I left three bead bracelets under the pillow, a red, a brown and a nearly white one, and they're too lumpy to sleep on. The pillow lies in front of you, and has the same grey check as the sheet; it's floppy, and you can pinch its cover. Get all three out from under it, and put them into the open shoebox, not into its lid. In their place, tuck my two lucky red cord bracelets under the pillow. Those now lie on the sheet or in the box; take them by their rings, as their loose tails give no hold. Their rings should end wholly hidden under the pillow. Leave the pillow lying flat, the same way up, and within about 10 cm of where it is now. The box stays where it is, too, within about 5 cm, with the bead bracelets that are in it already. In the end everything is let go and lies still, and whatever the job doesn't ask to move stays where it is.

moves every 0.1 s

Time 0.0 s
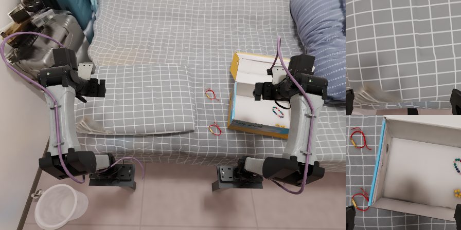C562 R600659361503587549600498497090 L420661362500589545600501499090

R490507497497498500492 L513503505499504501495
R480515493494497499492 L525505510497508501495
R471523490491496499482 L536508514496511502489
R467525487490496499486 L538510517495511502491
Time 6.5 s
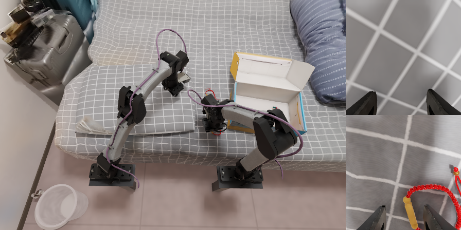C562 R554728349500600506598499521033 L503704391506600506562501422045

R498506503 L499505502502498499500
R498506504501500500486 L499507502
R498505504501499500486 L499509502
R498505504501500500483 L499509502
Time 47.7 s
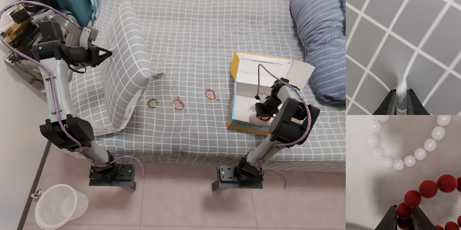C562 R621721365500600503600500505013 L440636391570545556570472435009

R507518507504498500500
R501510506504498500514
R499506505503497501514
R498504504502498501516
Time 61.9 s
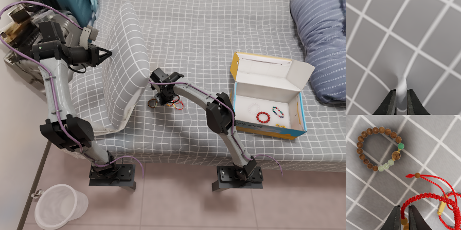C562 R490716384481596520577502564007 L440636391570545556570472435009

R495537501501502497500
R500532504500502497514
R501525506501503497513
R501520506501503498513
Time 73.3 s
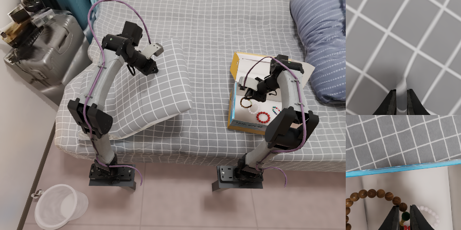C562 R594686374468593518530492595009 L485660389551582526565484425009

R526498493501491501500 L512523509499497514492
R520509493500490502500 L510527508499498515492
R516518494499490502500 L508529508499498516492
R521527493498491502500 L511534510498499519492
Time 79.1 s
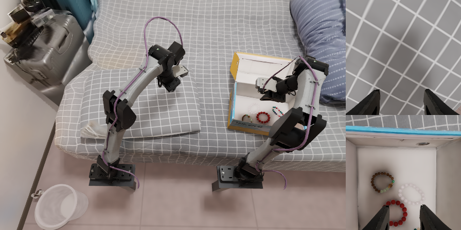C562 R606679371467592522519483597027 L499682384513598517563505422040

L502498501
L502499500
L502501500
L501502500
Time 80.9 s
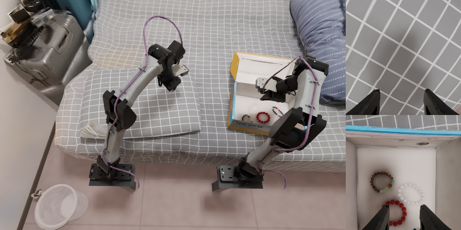C562 R607679371467592523519483597027 L500681384514597517563504423040

hold
hold
hold
hold
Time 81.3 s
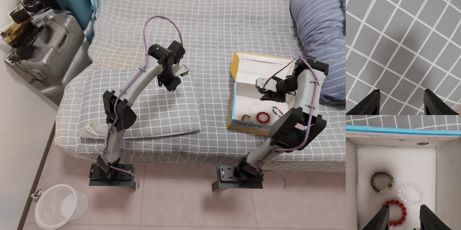C562 R607679371467592523519483597027 L500682384514597517563504423040

done
